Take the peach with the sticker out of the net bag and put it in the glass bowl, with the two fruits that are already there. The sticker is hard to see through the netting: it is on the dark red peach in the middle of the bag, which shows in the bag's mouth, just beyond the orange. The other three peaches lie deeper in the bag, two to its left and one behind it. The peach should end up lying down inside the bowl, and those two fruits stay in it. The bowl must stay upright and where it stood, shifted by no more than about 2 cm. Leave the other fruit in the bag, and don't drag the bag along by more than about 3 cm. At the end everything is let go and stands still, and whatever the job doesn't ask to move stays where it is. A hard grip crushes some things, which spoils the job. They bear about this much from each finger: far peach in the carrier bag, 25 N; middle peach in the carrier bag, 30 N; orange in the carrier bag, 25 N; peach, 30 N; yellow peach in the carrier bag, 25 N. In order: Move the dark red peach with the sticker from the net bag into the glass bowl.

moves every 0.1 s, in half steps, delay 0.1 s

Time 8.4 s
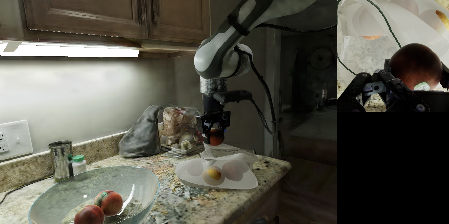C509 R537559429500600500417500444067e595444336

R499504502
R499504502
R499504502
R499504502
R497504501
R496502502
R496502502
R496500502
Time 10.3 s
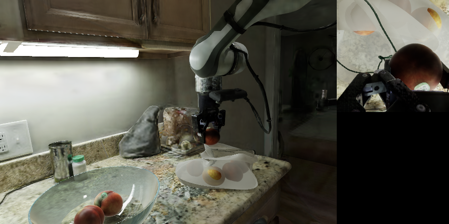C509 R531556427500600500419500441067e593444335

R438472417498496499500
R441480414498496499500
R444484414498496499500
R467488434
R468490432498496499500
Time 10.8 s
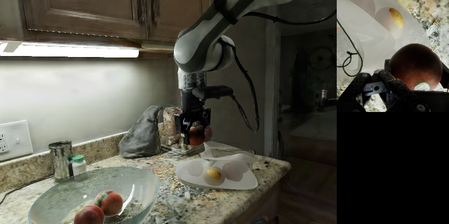C509 R516553414500600500422500437067e590442331

R466490431
R458490422498496499500
R470490433
R464490430498496499500
R463490429
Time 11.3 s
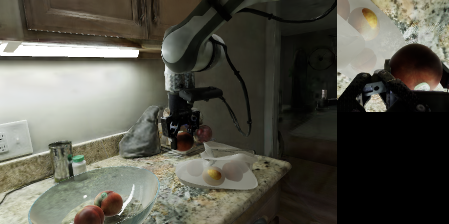C509 R506553405500600500424500434067e588442328

R454490424498496499500
R467490439
R463490436501496498500
R459490436
R448490430498496499500
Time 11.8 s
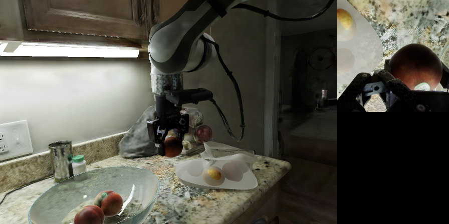C509 R497553394500600500427500432067e586442326

R459490443
R454490445498498499500
R451494445498498499500
R440496437498496499500
R453500449
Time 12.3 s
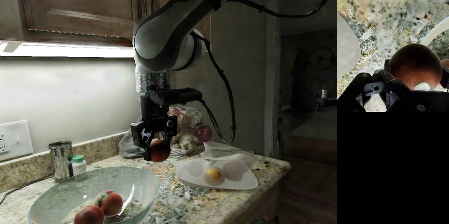C509 R488552383499600500429500429067e583443323

R450504447499496497500
R445508447
R436510439498496499500
R450508452
R451522453498496499500
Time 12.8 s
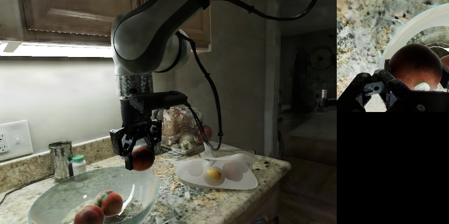C509 R478553373500600501432500427067e579445322

R453536454
R447548448498496499500
R449566453
R453580461499496502500
R458586473499496502500
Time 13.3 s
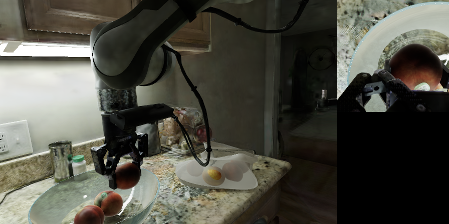C509 R470560364501600500435501424067e573450322

R469562486
R476554493
R480546498
R483542497
R486538496
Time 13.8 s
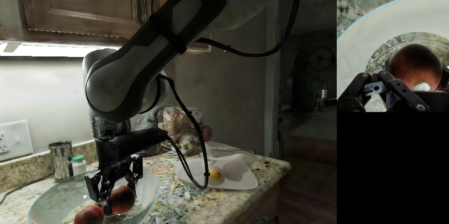C509 R467573362503600500436501423067e567456323

R486528496
R486522496
R488518497
R488518497
R488518497
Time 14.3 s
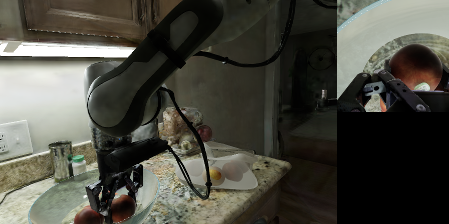C509 R467578362503600499436501423067e566459325

R488518497
R488516497
R489516496
R490510497501502505522
R490506497501502505522
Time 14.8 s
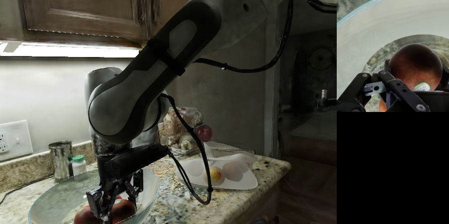C509 R467581362502600499436501423068e565460325

R490502497501502505520
R491502495500502504510
R493502496
R496502495
R497504494
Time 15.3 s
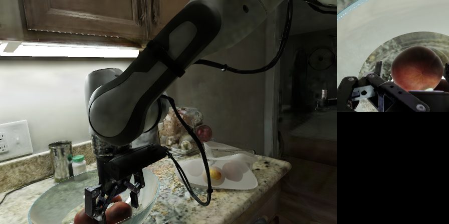C509 R466581362501600500436501423089e564460325

R499504495
R502504497
R504502498
R504500500
R504500500
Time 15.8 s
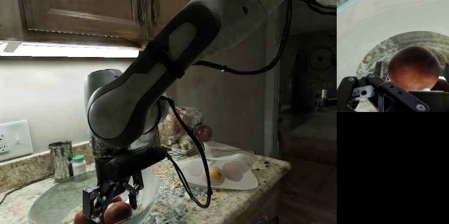C509 R465582361500600500436500423089e564460325

R504500500
R504498500
hold
hold
hold
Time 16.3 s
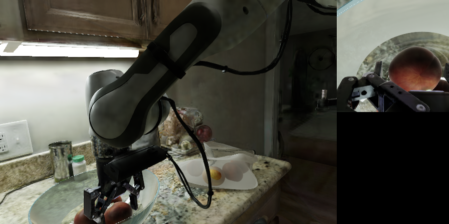C509 R465582362500600499436499423089e565460325

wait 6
R502464501
R502432501
R506392497
R517364491
R528360484
R538368476
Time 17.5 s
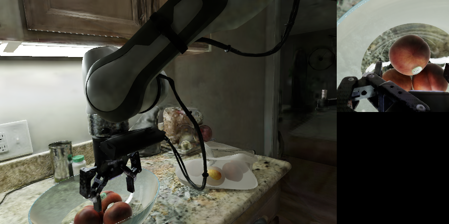C509 R464568363498600501436500423089e568455323

R535414476496500495500
R529458478494500494500
R520492482493502496500
R512508484491502495500
R507510488493502496500
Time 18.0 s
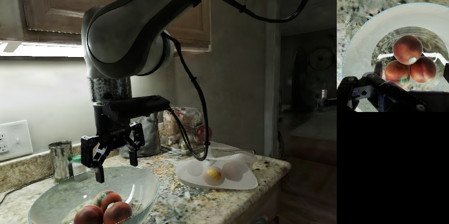C509 R468553361499600503436502423089e575447319

R502504489492502498500
R501502491494502499500
R499500495
hold
R496500500
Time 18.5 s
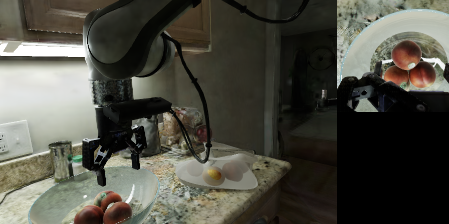C509 R469554359500600500435500424089e575447319

R495498501
R494498503
R494498503
R494500503
R496502502
R497504501
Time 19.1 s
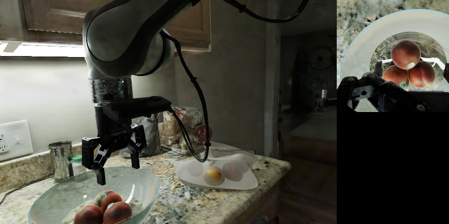C509 R469554359500600500435500424089e575447320

R497504501
hold
hold
hold
hold
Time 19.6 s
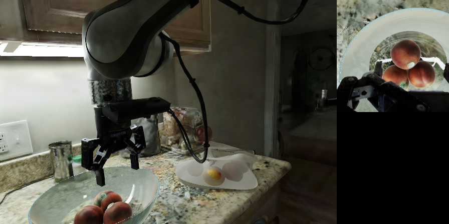C509 R469554360500600500436500424089e575447320

hold
hold
hold
hold
hold
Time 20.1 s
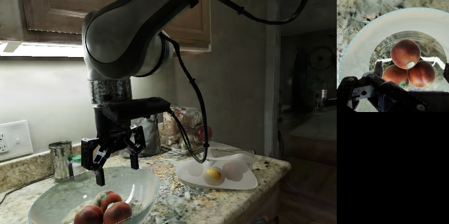C509 R469554360500600500436500424089e575447320

hold
hold
hold
hold
hold
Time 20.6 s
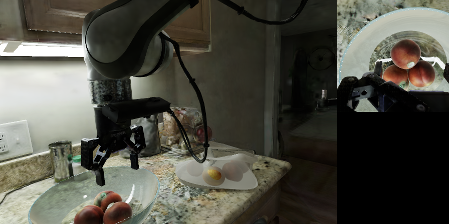C509 R469554360500600500436500424089e575447320

done
